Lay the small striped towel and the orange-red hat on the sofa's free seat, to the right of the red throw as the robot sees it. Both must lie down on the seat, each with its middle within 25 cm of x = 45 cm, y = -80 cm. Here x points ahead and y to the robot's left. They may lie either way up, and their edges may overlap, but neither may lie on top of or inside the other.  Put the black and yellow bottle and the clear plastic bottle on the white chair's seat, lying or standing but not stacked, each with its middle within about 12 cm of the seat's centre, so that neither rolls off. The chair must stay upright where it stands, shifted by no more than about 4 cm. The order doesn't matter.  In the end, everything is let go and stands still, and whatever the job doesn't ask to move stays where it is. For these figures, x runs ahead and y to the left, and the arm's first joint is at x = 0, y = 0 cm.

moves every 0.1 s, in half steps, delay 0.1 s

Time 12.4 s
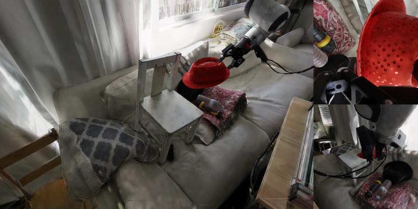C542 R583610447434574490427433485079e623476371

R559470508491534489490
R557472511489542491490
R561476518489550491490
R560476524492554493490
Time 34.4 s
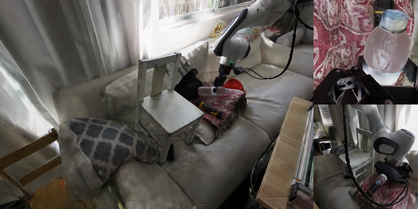C542 R590660458477594476438467428059e619509394

R514346469521472517490
R514336461525470517490
R511338455527468516490
R488354443529466518490
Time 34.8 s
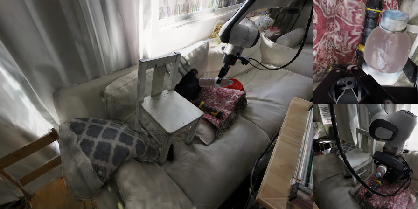C542 R590637455472594481452469418059e623492386

R464368434531464520490
R442408435529466518490
R428442440527472516490
R423468449525476515490
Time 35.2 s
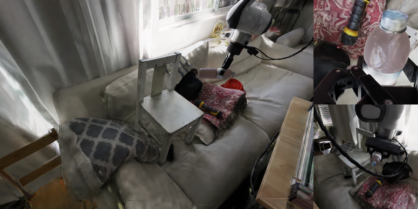C542 R583620446467593486470476408059e627478375

R446490471519486511490
R445500479519488511490e495494490
R439506484519488511490
R425506481519486513490
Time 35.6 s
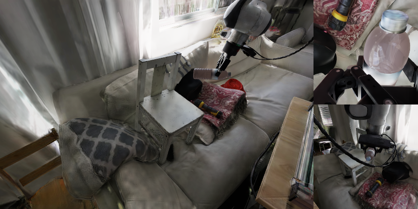C542 R573618439464592489480481404059e627475371

R441506488515490509490
R437506488517490509490
R433508488517490511490
R421510485519488513490
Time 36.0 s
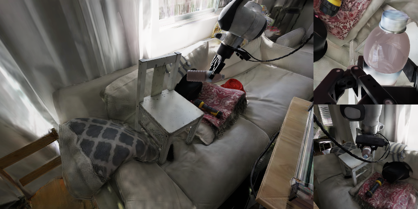C542 R564618435461591490487484402059e626475370

R439512492515492509490
R435516490515490509490
R431520490517490509490
R417522485519488511490
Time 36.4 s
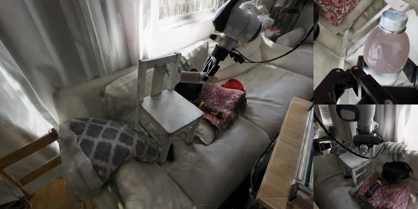C542 R554617430457590492495489401059e624475369

R433522492514492507490
R429522490514492507490
R423522493517490509490
R411522491517488511490
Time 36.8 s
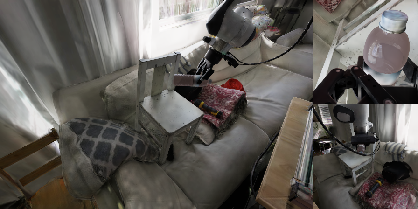C542 R544618424454589494502494400059e622476370

R428522498515492509490
R424528499515492511490
R420534499517490511490
R407538494517488513490
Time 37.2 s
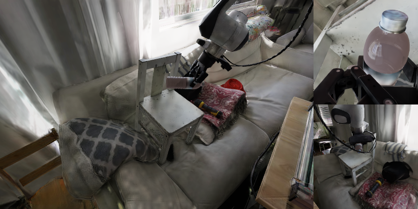C542 R533619419450587495511501401059e619479372

R414560495515490511490e470580568
R422582501511496509490e471596578
R436596508506500506490
R455586517504504504490
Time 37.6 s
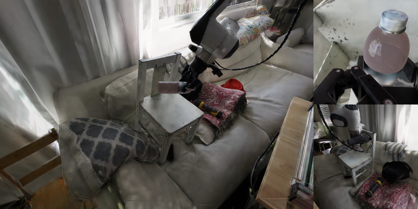C542 R523623415448585496518507402059e616484376

R467584522504506504490
R475574524504506504490
R479568521502506502490
R485564521502506502490
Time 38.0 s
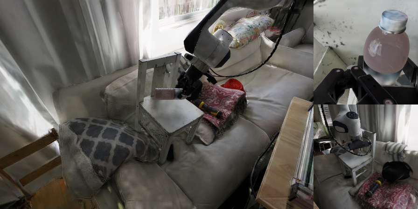C542 R519632414447584496519507402059e614493383

R487558519502506500490e490562535
R489552517504506500490
R491548517504506500490
R491546515502506500490
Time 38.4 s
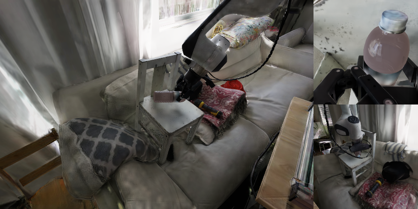C542 R518637415446584496518507402059e613499386

R491546515
R493546514
R493540514
R495536514
